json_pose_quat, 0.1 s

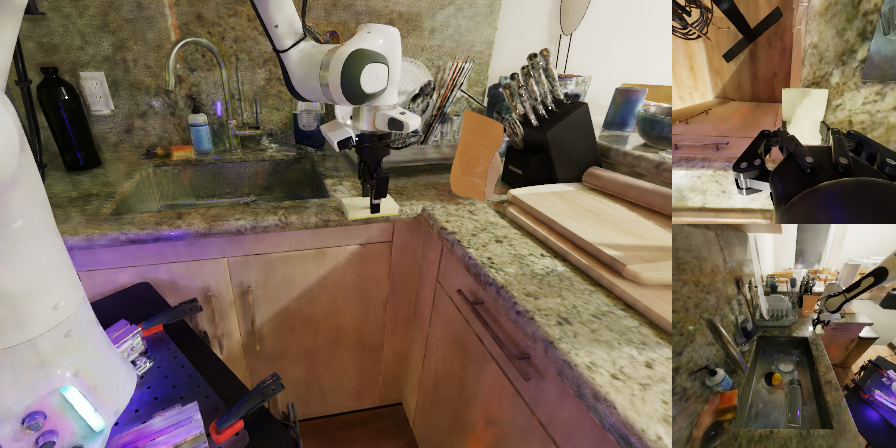R 591 11 17, 0 0 -100, 56 83 0, 58. Camera 25 -420 341, 64 61 -47, 69 -73 0
{"arm": {"position": [0.591, 0.011, 0.017], "rotation": [0.001, 0.293, 0.956, 0.001], "gripper": 0.058}}

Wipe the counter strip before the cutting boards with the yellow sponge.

{"arm": {"position": [0.594, 0.007, 0.037], "gripper": 0.017}}
